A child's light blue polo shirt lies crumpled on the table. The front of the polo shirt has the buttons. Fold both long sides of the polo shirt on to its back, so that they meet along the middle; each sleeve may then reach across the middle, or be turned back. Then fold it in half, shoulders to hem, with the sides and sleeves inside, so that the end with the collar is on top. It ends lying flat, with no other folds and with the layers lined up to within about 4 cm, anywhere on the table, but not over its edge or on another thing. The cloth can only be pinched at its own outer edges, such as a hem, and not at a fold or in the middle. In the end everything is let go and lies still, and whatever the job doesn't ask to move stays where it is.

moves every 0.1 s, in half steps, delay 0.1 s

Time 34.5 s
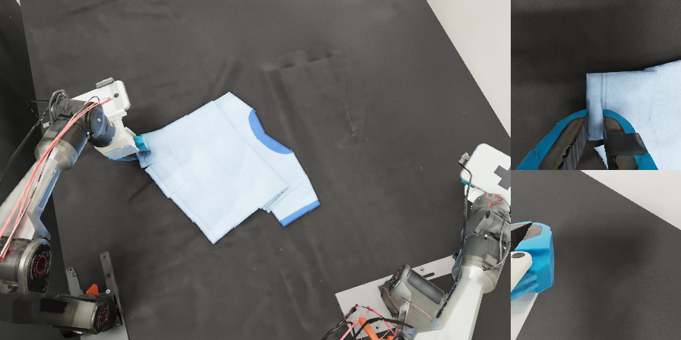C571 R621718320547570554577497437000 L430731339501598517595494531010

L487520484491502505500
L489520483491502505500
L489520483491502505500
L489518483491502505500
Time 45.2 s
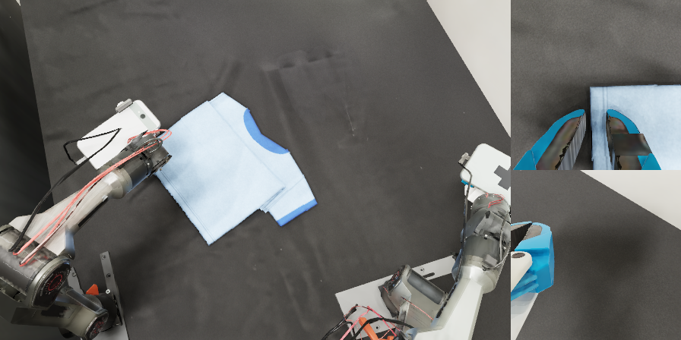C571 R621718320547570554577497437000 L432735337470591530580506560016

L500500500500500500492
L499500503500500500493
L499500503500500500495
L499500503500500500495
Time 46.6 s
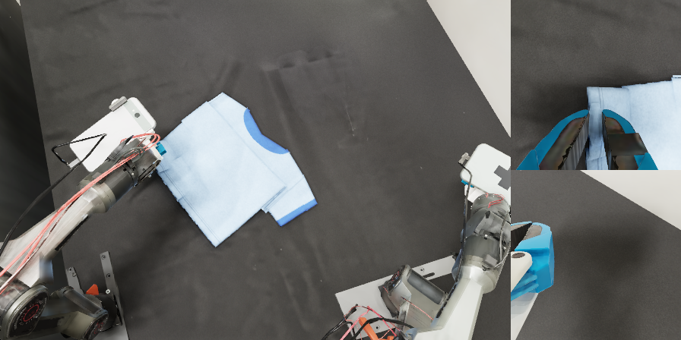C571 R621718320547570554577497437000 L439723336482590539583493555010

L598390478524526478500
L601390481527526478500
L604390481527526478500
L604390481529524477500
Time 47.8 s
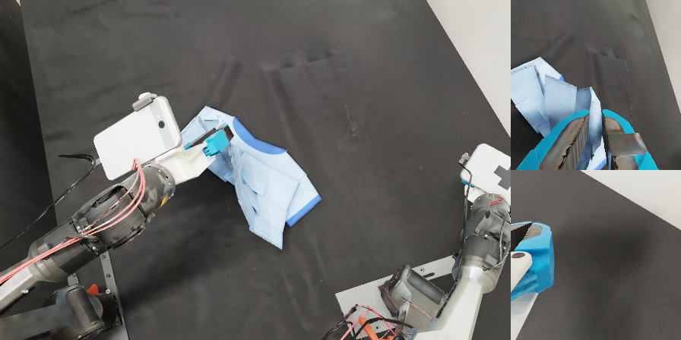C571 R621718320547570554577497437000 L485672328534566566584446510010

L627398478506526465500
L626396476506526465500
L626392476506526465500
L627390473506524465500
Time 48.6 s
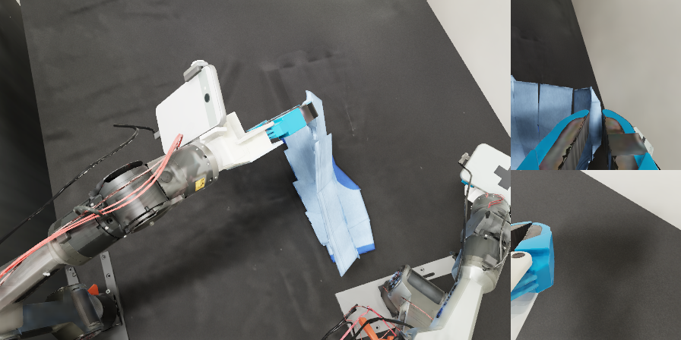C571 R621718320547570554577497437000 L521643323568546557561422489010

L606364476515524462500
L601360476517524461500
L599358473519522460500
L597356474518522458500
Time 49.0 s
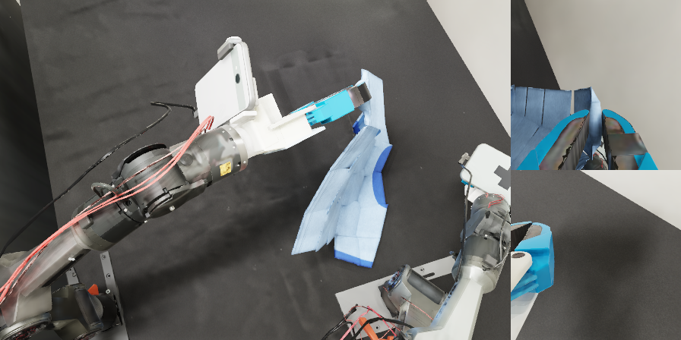C571 R621718320547570554577497437000 L537625321581529551546414477010

L595354473518522458500
L592354472518522458500
L589354471518522458500
L559392474513516470500
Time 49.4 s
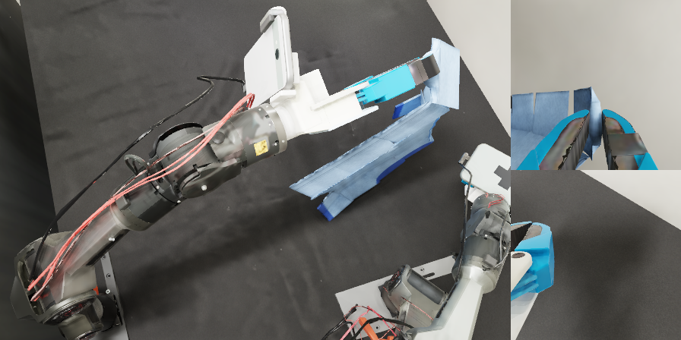C571 R621718320547570554577497437000 L553607320590508544526410465010

L529434477505510481500
L508470482501506490500
L505478484501504493500
L503480485499502494500
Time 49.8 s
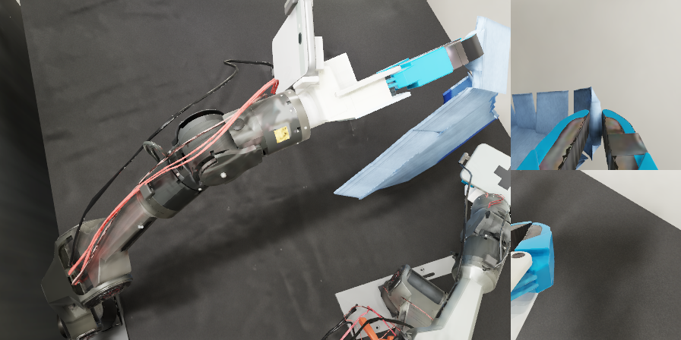C571 R621718320547570554577497437000 L559598319592500540517410460010

L501478486501502493500
L500480488499502494500
L499484494
L497486499
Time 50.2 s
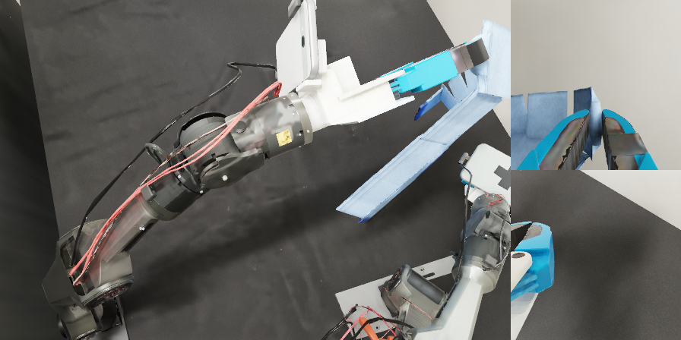C571 R621718320547570554577497437000 L559597317592499539515409460010

L499494498
L500498500
hold
hold
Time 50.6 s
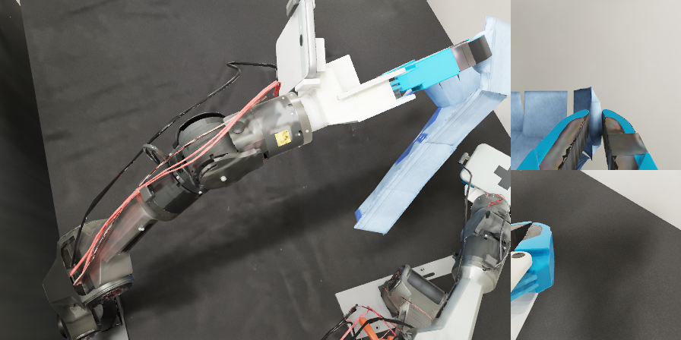C571 R621718320547570554577497437000 L559596316592497538514409460010

hold
hold
hold
hold
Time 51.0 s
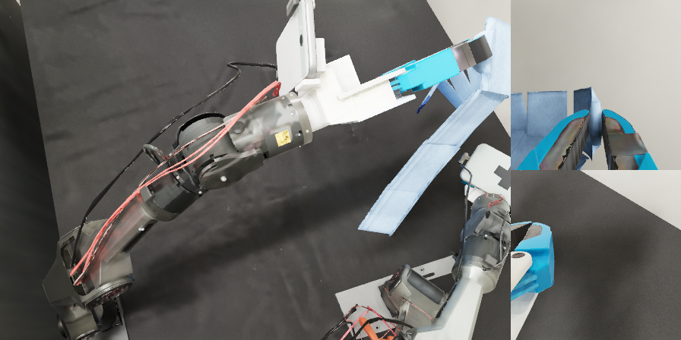C571 R621718320547570554577497437000 L559596316592497538514409460010

hold
hold
hold
hold
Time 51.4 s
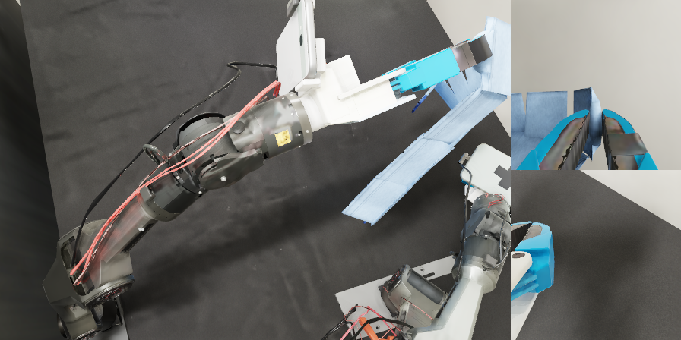C571 R621718320547570554577497437000 L559596316592497538514409460010

hold
hold
hold
hold
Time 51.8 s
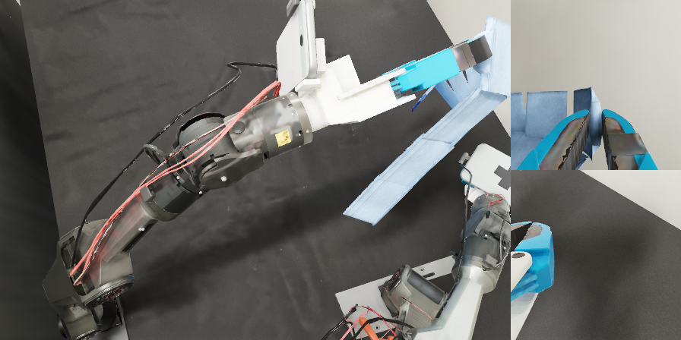C571 R621718320547570554577497437000 L559596316592497538514409460010

hold
hold
hold
hold
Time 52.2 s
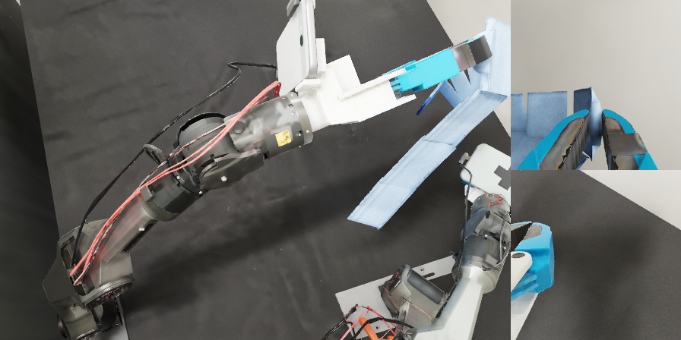C571 R621718320547570554577497437000 L559596316592497538514409460010

hold
hold
hold
hold
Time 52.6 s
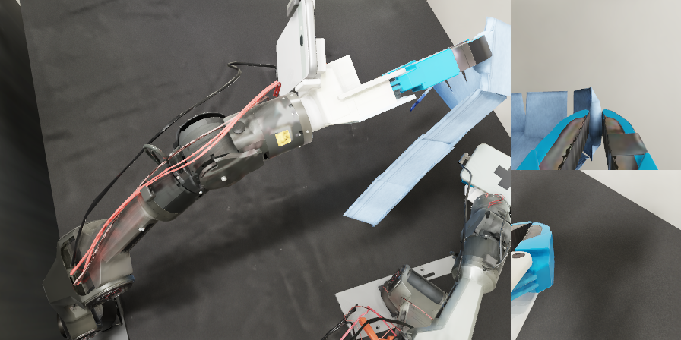C571 R621718320547570554577497437000 L559596316592497538514409460010

hold
hold
hold
hold
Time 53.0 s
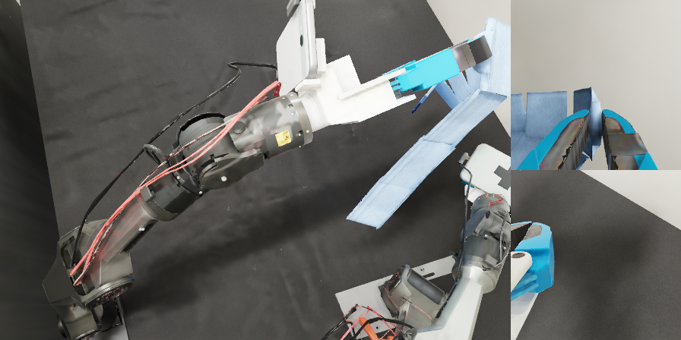C571 R621718320547570554577497437000 L559596316592497538514409460010

hold
hold
hold
hold
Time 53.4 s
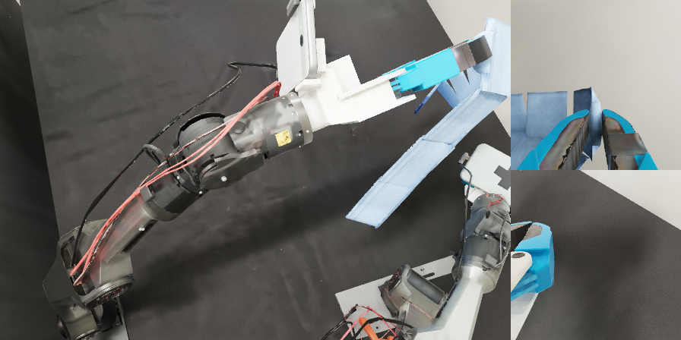C571 R621718320547570554577497437000 L559596316592497538514409460010

hold
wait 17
L477512513500498504500
L455524522500496509500
L439530529502496512500
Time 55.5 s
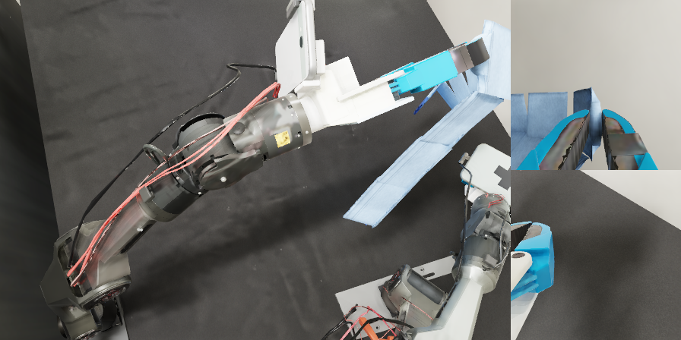C571 R621718320547570554577497437000 L558598317592499539516409461010

L428522535503494510500
L425516534505494509500
L426518532505494509500
L428528531504494511500
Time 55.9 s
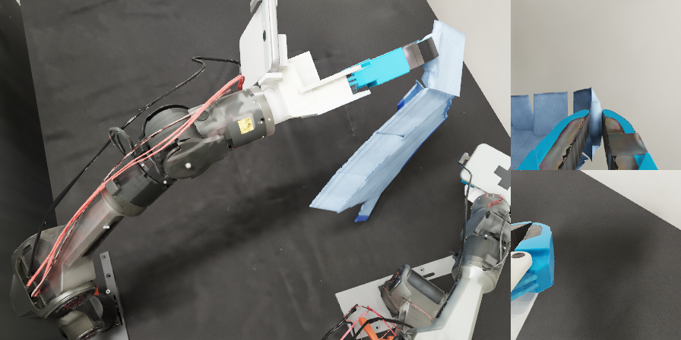C571 R621718320547570554577497437000 L548604323591506542524411461010

L428536531502494512500
L451524518500496509500
L453534514500496512500
L451548515500494516500
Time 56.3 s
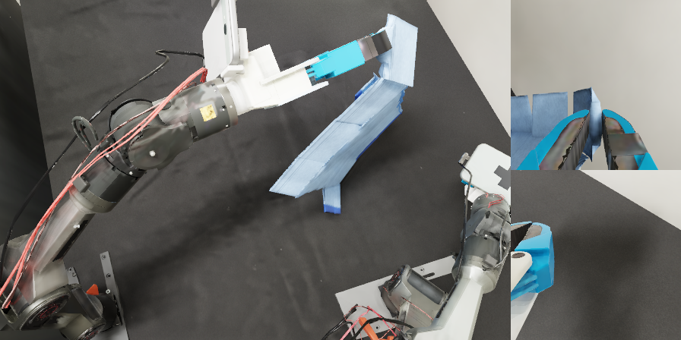C571 R621718320547570554577497437000 L537609328588510546530413461010

L454552512500496516500
L451560515501494518500
L450566516499492519500
L448570517500490521500
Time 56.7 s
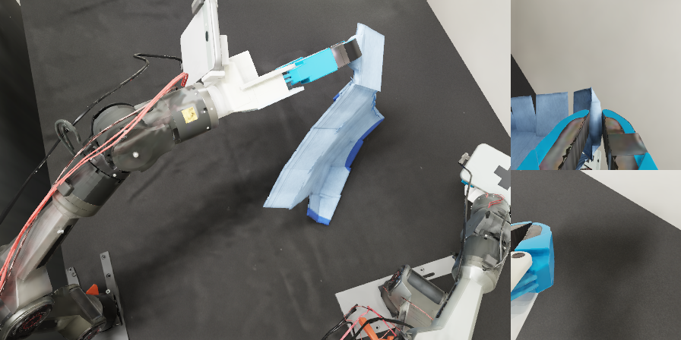C571 R621718320547570554577497437000 L530617331585518549539416462010

L445570521501490522500
L444572522501490522500
L442574523501490522500
L459554513501492518500
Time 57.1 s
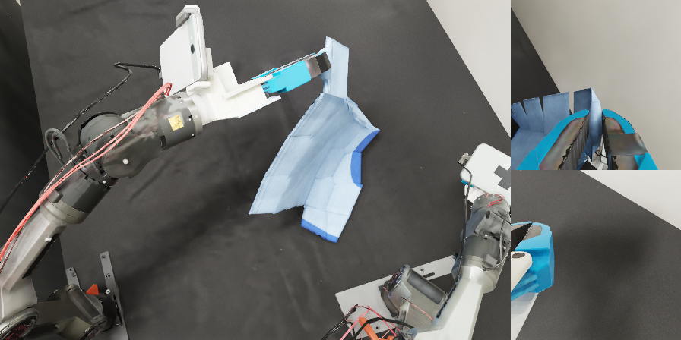C571 R621718320547570554577497437000 L521628334580526554550420465010

L459554513502492517500
L454558516501492518500
L445568521500490521500
L460548518502492515500
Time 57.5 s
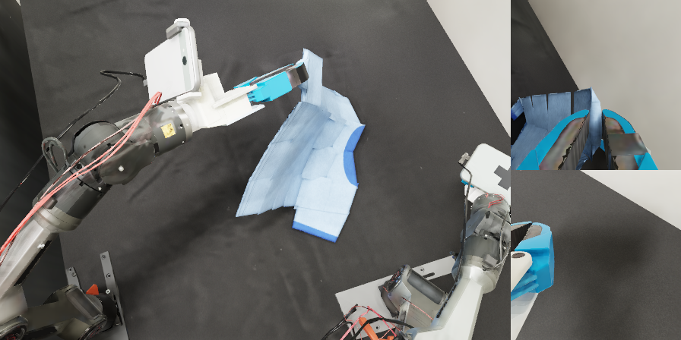C571 R621718320547570554577497437000 L515638336575534557558426467010

L457552517500492516500
L452556517500492516500
L444566522499490519500
L459550516499492514500
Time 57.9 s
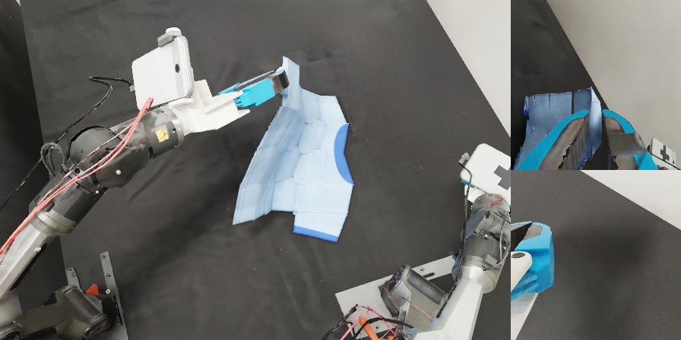C571 R621718320547570554577497437000 L508647339569540560566431470010

L459550516497494515500
L451556515496494514500
L442566518494492517500
L457554510494494515500
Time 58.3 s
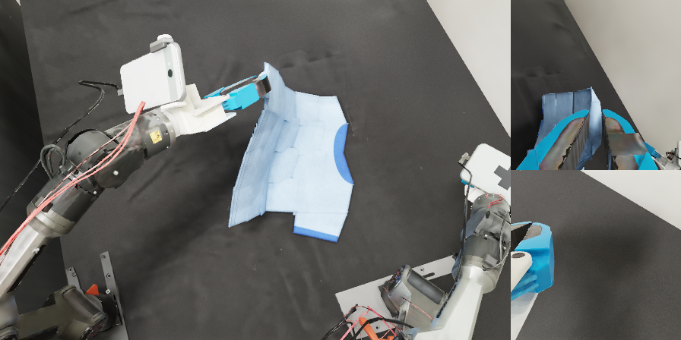C571 R621718320547570554577497437000 L501655342563546563572436474010

L459554509493496513500
L450564509493494516500
L441576512489494517500
L458558507489496513500
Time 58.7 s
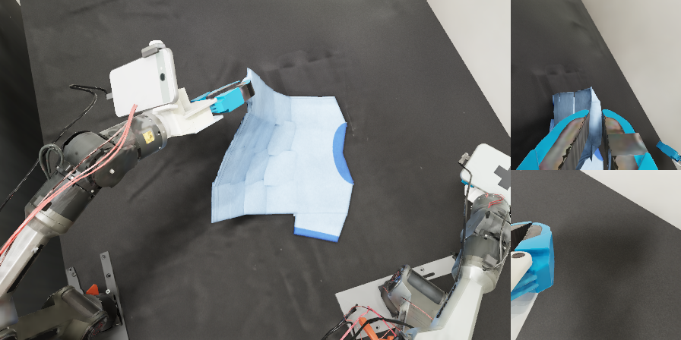C571 R621718320547570554577497437000 L494663344558551564577440478010

L457560505490496515500
L455566505490496515500
L445582508487494518500
L457564505490496515500
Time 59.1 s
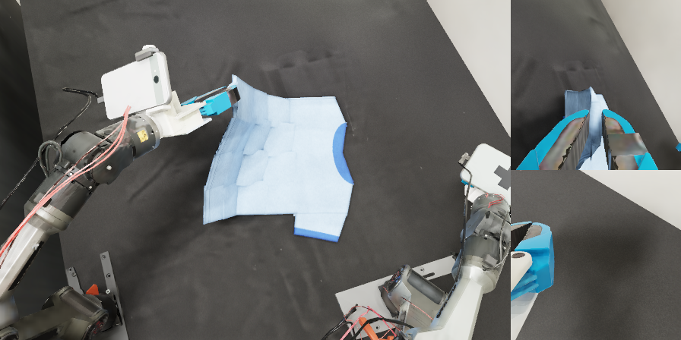C571 R621718320547570554577497437000 L487672346552557564581444483010

L457562505490496515500
L449572507489496517500
L441586510488494520500
L455572506489496517500
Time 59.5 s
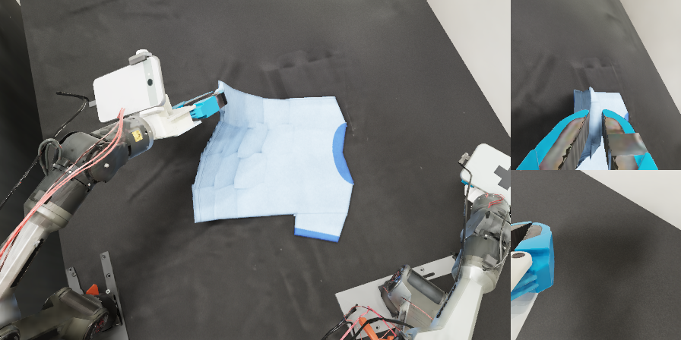C571 R621718320547570554577497437000 L480679348546562564585448488010

L456574508489496517500
L449576512489496517500
L441588514486494519500
L455572509488496516500
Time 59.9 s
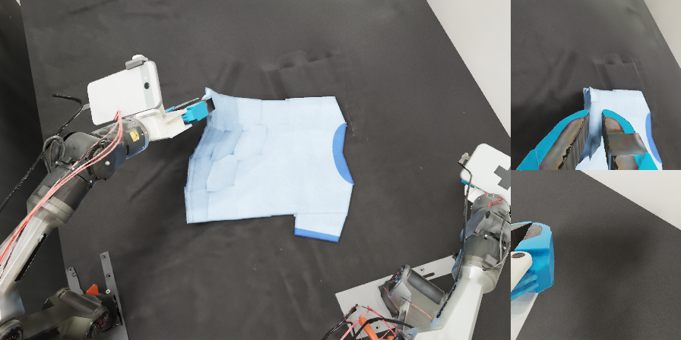C571 R621718320547570554577497437000 L473688350540567563589454493010

L455572506487496518500
L451578506486496519500
L440588508485496522500
L454574503486496517500
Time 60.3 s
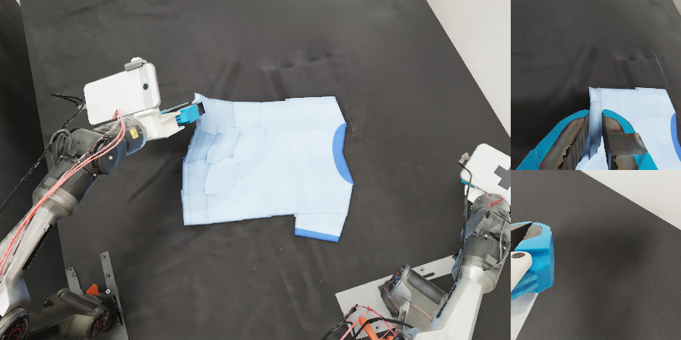C571 R621718320547570554577497437000 L466697352532573561592461497010

L452574499483496519500
L448580501482496521500
L439590502479494523500
L452572497481496520500
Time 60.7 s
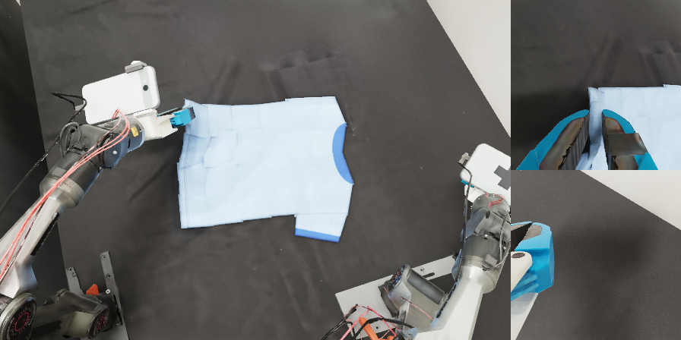C571 R621718320547570554577497437000 L460707354524578558595470501010

L449572494481496520500
L444576494479496521500
L439582497478494521500
L449568494480494518500
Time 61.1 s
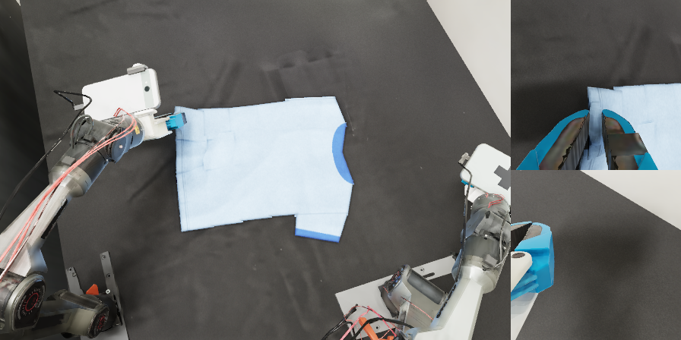C571 R621718320547570554577497437000 L453716355516583553598479504010

L455560493482494517500
L458552491484496516500
L459550493484496516500
L462548489484496513500
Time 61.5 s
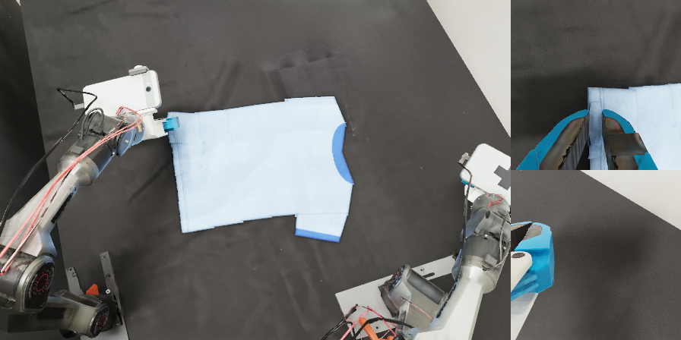C571 R621718320547570554577497437000 L448724356508587548599486508010

L466542489486496512500
L468536488486498512500
L471534489487498509500
L471532489487498509500
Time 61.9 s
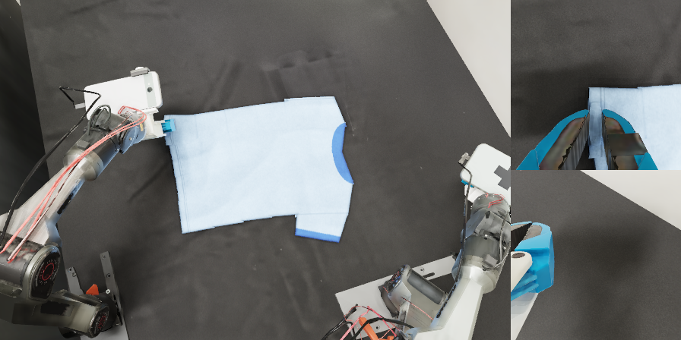C571 R621718320547570554577497437000 L445728357504589546599491509010

L472532486487498509500
L470532487488498511500
L474526487489498509500
L476522486490498508500
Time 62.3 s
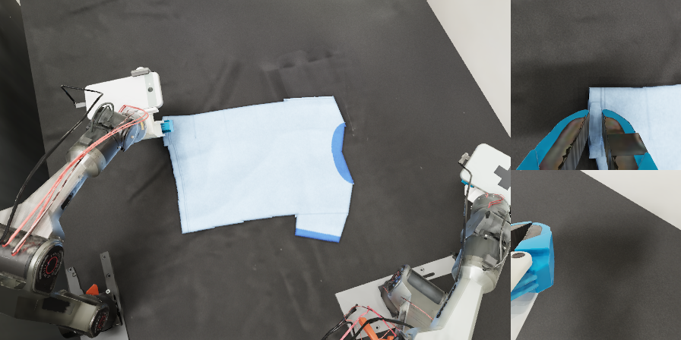C571 R621718320547570554577497437000 L443730357502590544599493509010

L481518486489498506500
L481518486489498506500
L482518485491498505500
L481518483491498505500
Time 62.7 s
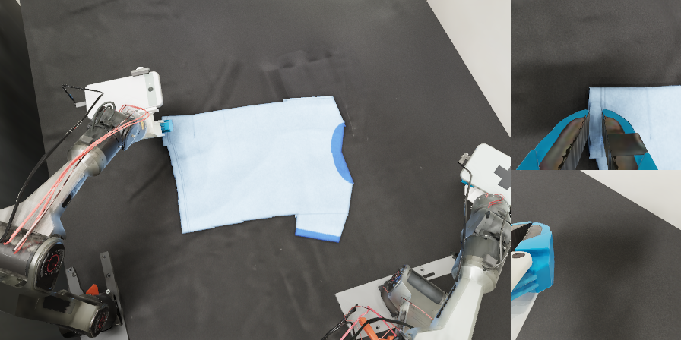C571 R621718320547570554577497437000 L443731357501590544599494510010

L485516485491498505500
L489512488493500504500
L493508492
hold
